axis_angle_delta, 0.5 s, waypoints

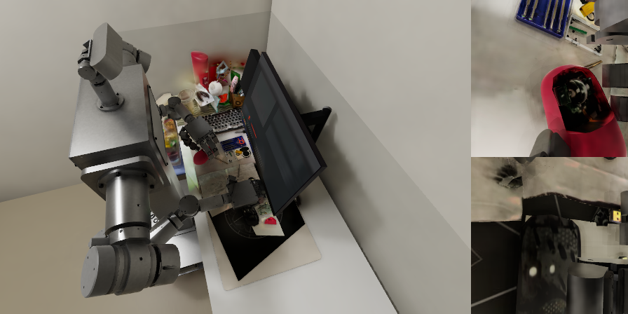R 357 -120 33, 9 26 -96, -89 46 4, 84, tips -59 -46 148, -84 -142 146, -60 -161 144, -6 -90 64. L 223 139 72, -7 -5 -100, 74 -67 -1, 48, tips -57 82 129, -68 144 127, -40 155 127, -11 105 32. Camera 181 -537 973, 16 55 -82, 96 -28 0

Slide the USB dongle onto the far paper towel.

right position: -0.1 1.0 0.7; rotation: 0.92 0.12 -0.37 0.4; gripper: 8.7; thumb: 0.0 0.0 0.0; index: 0.0 0.0 0.0; middle: 0.0 0.0 0.0
left position: 0.0 0.0 0.0; rotation: 0.77 0.59 0.26 0.3; gripper: 4.7; index: 0.0 0.0 0.0
